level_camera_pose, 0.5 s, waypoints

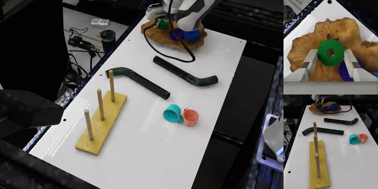R 106 801 1153, -13 89 43, 96 0 28, 58. Camera 870, 0 75 66, 100 0 0
R526700538487589543596500528058

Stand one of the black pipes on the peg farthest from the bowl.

R527701539487589543596500528074
